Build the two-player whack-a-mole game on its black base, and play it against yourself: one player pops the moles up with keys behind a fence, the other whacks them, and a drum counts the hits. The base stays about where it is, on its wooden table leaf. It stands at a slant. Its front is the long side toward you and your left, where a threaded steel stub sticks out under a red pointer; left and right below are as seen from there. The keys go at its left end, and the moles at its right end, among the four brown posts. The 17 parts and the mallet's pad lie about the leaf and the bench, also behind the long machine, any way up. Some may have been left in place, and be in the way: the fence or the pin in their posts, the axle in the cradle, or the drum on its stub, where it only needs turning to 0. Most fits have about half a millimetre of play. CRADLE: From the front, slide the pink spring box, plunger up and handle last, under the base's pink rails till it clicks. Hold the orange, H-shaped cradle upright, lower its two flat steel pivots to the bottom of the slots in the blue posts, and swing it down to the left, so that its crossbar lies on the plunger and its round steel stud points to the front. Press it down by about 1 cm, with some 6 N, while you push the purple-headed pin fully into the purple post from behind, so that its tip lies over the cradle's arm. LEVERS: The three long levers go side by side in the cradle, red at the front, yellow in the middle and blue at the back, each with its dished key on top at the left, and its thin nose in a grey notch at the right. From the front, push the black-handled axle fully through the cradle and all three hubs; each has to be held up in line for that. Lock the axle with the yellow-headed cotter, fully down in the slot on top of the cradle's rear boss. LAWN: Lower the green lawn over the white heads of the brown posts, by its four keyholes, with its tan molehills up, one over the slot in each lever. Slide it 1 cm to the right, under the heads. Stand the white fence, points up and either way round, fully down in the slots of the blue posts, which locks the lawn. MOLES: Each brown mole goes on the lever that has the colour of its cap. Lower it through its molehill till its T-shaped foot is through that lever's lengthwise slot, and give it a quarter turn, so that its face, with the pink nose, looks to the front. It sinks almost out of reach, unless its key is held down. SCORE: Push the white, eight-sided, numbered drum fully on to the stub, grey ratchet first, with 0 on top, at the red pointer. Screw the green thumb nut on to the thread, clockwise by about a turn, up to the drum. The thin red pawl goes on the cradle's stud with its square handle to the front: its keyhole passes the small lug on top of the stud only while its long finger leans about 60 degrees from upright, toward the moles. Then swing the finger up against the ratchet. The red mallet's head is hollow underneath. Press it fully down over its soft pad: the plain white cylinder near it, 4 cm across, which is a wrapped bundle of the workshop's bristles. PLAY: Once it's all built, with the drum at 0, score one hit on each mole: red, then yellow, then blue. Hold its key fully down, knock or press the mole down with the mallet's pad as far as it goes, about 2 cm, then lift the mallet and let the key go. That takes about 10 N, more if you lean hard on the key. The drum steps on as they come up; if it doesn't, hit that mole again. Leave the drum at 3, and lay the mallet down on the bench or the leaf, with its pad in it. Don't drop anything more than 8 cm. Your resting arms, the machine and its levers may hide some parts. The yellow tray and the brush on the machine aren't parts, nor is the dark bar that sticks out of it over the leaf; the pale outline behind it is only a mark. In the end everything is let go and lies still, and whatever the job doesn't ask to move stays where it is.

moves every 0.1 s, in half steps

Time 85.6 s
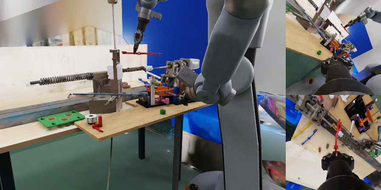C514 R488515573472596506479500402009e582399588 L534552468485536592559428537015e542460337

R530498443499486503492e511470491
R537498425498482504492e512464488
R526498453500488500493
R527504454498488501492
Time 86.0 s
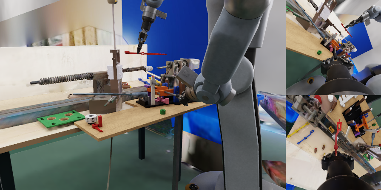C514 R493515564470595503487499401009e584395586 L534552468485536592559428537015e542460337

R532506444499484503492
R543510426498480501492e505480493
R526506453498488501492e494474485
R525508455501488502492
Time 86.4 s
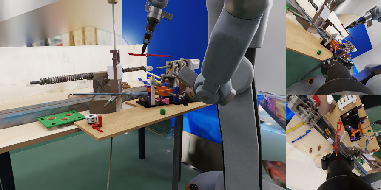C514 R498516554468595499497498400009e585393586 L534552468485536592559428537015e542460337

R532510447502484503493
R542516429499480503493
R528510456498488501492
R526514457500488500493
